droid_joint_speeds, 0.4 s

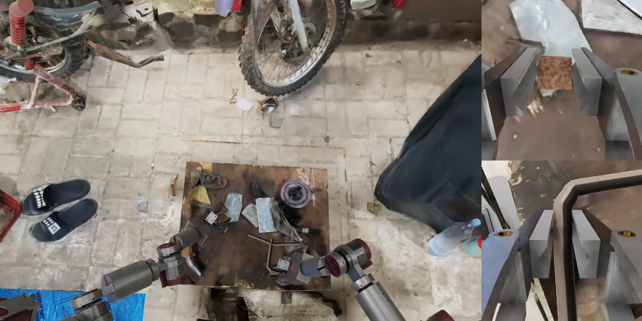R joints 119 -88 -110 -63 31 72 -45, 310 -98 72, 10 36 -93, 96 -28 -1, 14. L joints 58 103 -43 -26 13 20 -45, 498 93 44, 53 -38 -76, -58 -81 -1, 27. Camera 48 2 1450, 43 3 -90, 6 -100 0

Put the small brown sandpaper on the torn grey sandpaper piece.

[0.41, -0.47, -0.11, 1.01, -0.16, -0.54, 0.04, 1.00, -0.15, 0.16, -0.07, 0.51, 0.28, -0.29, -0.26, 0.69]
